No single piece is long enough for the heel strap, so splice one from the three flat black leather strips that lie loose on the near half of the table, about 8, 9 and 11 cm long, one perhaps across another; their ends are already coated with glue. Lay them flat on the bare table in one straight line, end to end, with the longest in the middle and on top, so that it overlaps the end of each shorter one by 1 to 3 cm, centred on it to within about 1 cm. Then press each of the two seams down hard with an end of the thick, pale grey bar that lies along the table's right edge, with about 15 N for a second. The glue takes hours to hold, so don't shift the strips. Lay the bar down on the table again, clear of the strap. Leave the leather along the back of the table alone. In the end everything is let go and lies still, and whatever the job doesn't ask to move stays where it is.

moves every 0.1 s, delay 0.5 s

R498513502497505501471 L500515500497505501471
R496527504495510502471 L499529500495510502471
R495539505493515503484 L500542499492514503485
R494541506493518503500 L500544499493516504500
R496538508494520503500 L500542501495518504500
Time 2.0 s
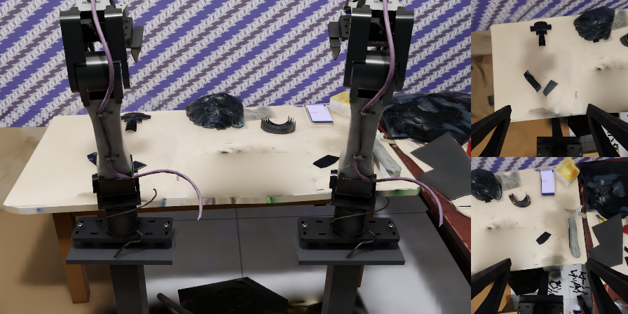C530 R569592525499589546600500502089 L435595520498588547600501503090

R497537510494521503500 L500542503495518504500
R497539510494522503500 L500541503496519505500
R496540510494521503500 L500542504496519505500
R496540509495522504500 L499543503495519506500
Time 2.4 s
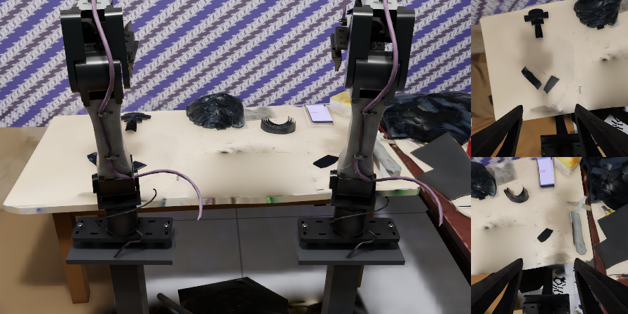C530 R568601525499592540600503495061 L434604519500592540600503494061

R496539509495522504500 L499544504495519506500
R496540508495522505500 L499544504495520507500
R495540508495521505500 L498544503496520508500
R495541507495521505500 L499544502496520508500
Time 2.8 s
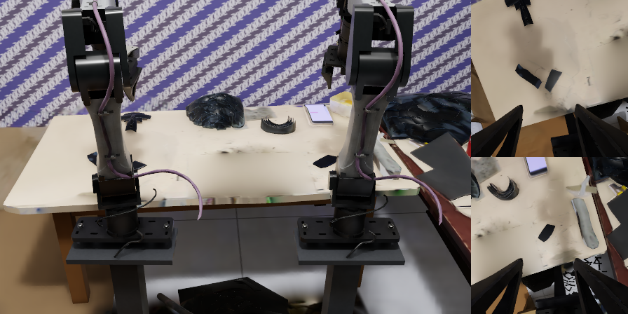C530 R566614528503595532597505478061 L434619518501595532597506477061

R495540507495521505500 L499543502497520508500
R496527505497515504500 L499529503498514506500
R496525505498514504500 L499526503499513506500
R495523504498513504500 L499524504499512506500
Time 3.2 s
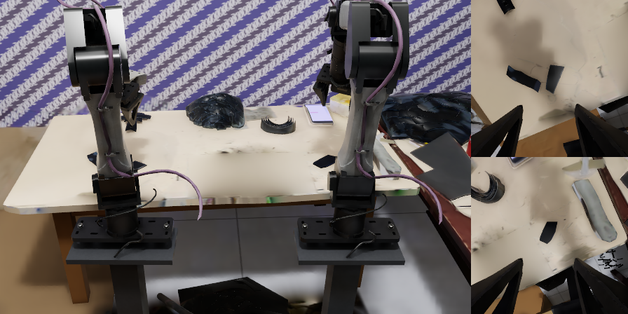C530 R564627530503597525591508459061 L433633518501597525591509461061

R494526502497512505500 L500527500498512505500
R494522500497509504500 L501522498497510504500
R495518499497508504500 L501512499499507502500
R495515499498507503500 L501505500499504501500
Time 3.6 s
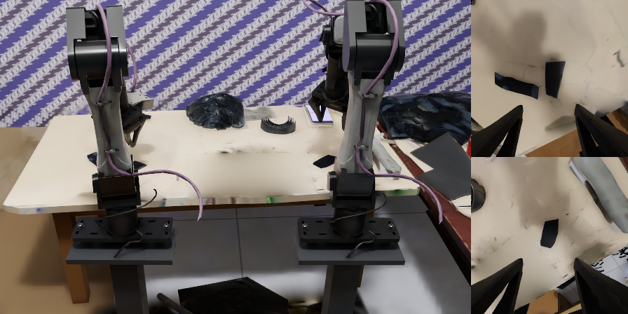C530 R563639532502598519582509443061 L433646518499598521583513446061

R495516499497507503500 L502504498
R495516496496506503500 L503504496497502500500
R495515497496505503500 L503504495497502500500
R495514496497505503500 L503503495497501500500
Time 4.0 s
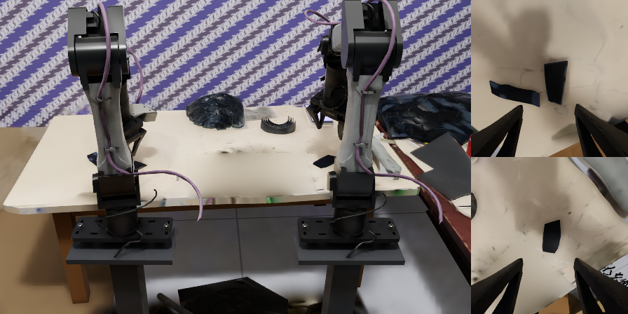C530 R563645533501598518575511434061 L432653519496598521576517438061

R495514496497505503500 L502503495
R496513495496504502500 L502503495
R496510495496503502500 L501502496
R497508495497502501500 L501502496
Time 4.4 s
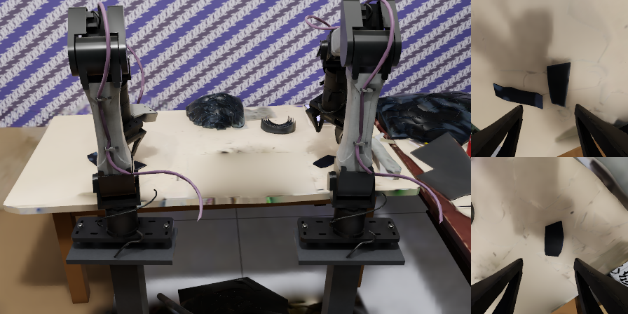C530 R562648534500598518571513431061 L432653520495597522575518437061

R497506494497501501500 L501501497
R497505494497500501500 L500501497
R497505493496500501500
R498505493496500501500
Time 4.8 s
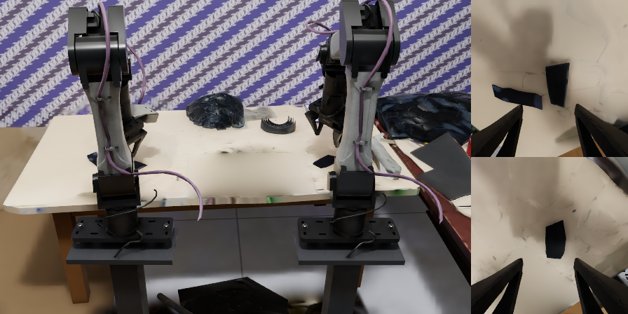C530 R562651535499598517568514428061 L433653520495598521575518436061

R498504493496500500500
R498504494
R499502495
R500501496
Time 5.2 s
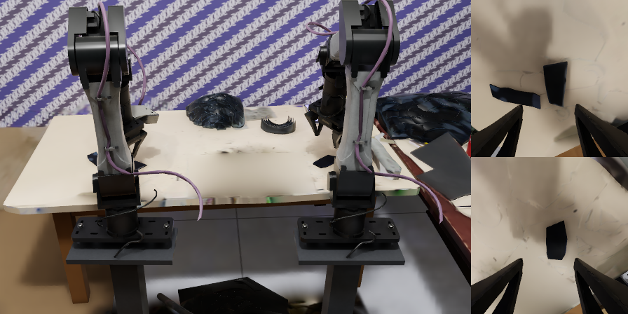C530 R562652535498598518567514427061 L433653519495598520575517436061

R501501497
hold
hold
hold
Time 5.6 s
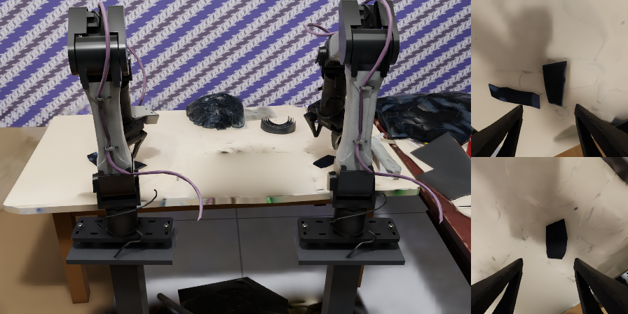C530 R561652534498599516567513427061 L433653519495598520575517436061

hold
R501510500497500500500 L502510502496500499500
R501520500493500500500 L503520503492500498500
R501519500494500500500 L503519503492500498500
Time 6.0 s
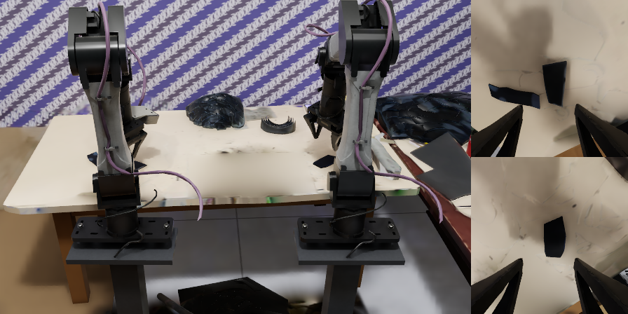C530 R561653533498599515567512427061 L433653519495598520575517436061

R501517503495500500500 L502515507494500498500
R501511507497500500500 L501509511497500499500
R501512508497500500500 L501510511497499499500
R501508510 L501509509497499499500
R501504511500500500500 L501506509498499499500
R501502512 L500504511499500499500
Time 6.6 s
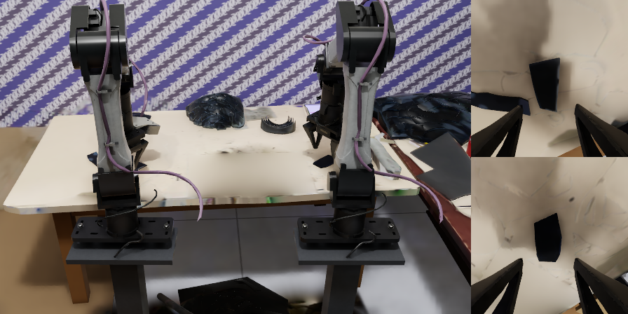C530 R561659531498600506567506426061 L434660516497600509575508434061

R501502512501500500500 L501503510
R501503510 L501504508499500499500
R501503510501500500500 L501505508
R501504510500500500500 L501505508499500499500
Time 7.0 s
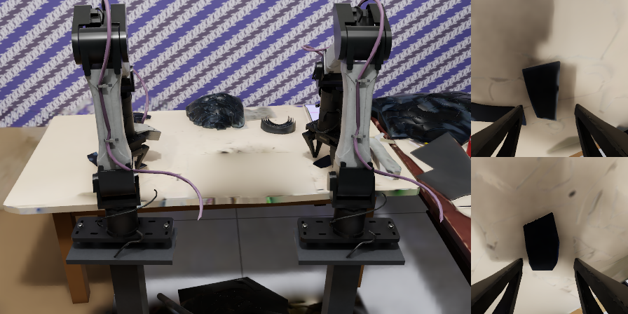C530 R561665530498600498567500426061 L434665517498600502575503434061

R501506509 L501506508
R501506509 L501506507
R501506507 L501506506
R501506507 L501506506
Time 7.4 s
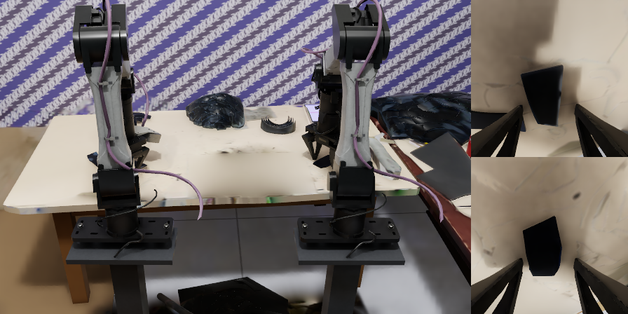C530 R561667531498600497567499426060 L434667517499600499575500434061

R501506507 L501506506
R501506507 L501506506
R501506507 L501506506
R501506507 L501506506
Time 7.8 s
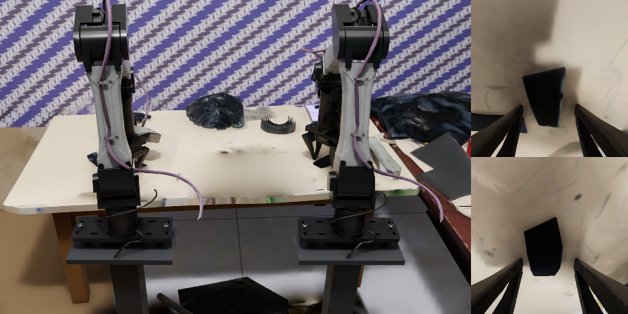C530 R561666531498600495567498426060 L433667518499600498575500434061

R501506507 L501506506
R501506507 L501506506
R501506507 L501506506
R501506507 L501506506
R501506507 L501506506
R501506507 L501506506
R501505507 L501505506
R501503507 L501503506
R501503507502500500471 L501503506501500499468
R501503508502500500471 L501504506501500499468
R502503506501500499484 L502503504500500499482
R503503503500500499495 L502503503499500499495
R503503503500500499495 L502503503499500499495
R503503503500500499495 L502503503500500499495
R502494503503500499505 L502495503504500500505
R502486503506500499500 L502486503508500500500
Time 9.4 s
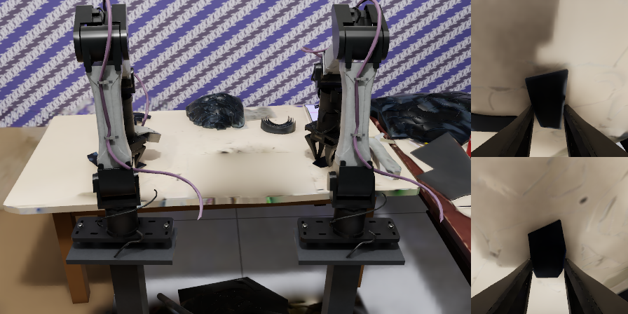C530 R561667532497600497567500426037 L433667519498600499575501434034

R499474503506503499500 L510475502508502500500
R495462504505506499500 L517464501507504499500
R484458506504508499500 L529463500505506499500
R474458508503509499500 L536468497502506498500
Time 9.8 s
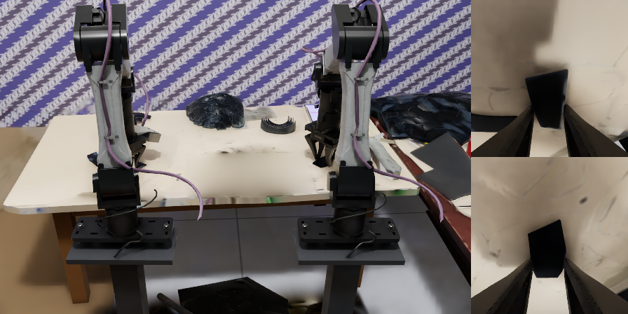C530 R561667532497600497567500426037 L433667519499600498575500434034

R465469506501510500500 L541474495501505498500
R463478503500512500500 L542478494501504498500
R463487502499513500500 L543482494502503498500
R463495502498514500500 L543483496503502498500
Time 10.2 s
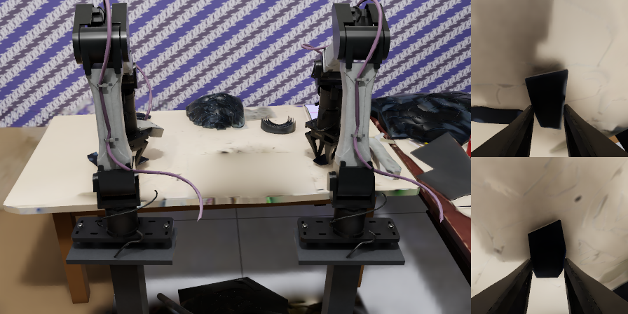C530 R560663533498600498565500424037 L436662519498600504572504431034

R476497501498511500500 L543486497504502497500
R489495500499509500500 L543487498504502497500
R498491499500506500500 L543490499504502497500
R500490500501504500500 L544491500504502497500
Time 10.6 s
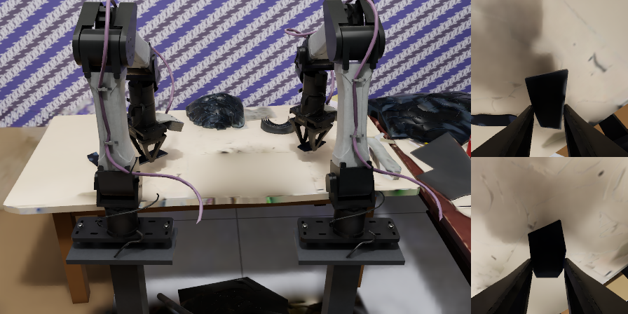C530 R549656536498600500560501420037 L449657517499600504565504424034

R500490501 L544496501504502497500
R501490501 L542500501503502497500
R500491501 L530501503503500497500
R500493501 L524504505503500497500
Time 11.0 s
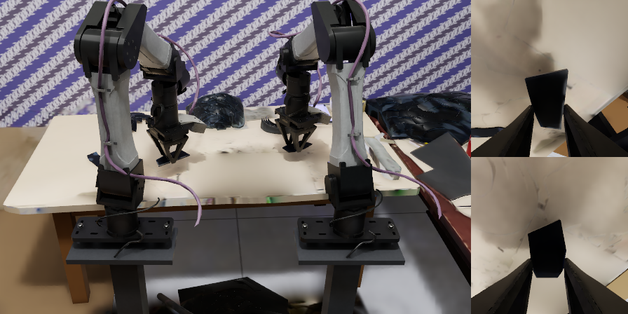C530 R541658536498600498553499415037 L463656515499600504559503420034

R500494500 L521506507504500497500
R500494501 L521509506503501497500
R500494502 L519507505503501497500
R500496502 L512506505502500498500
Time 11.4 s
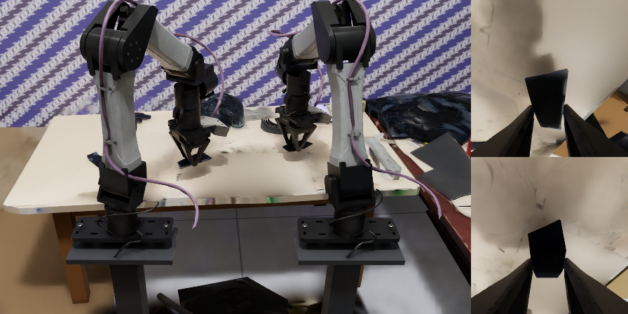C530 R541657536498600497551498414037 L476657513500600504553504416034

R500498501 L507506505500499499500
L505507504
L505506504499499500500
L505501505
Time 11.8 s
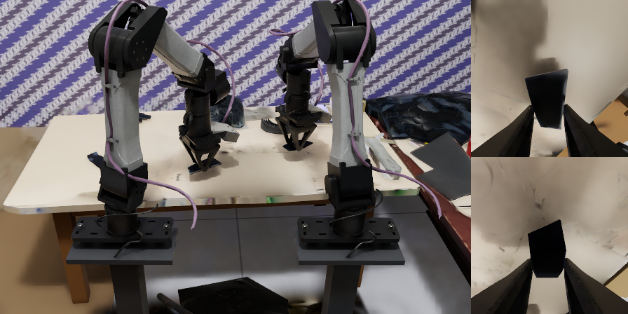C530 R541656536498600497550498414037 L481660513501600505552504414034

L505501505500499499500
L506501506500499499500
L506501506
L506499506
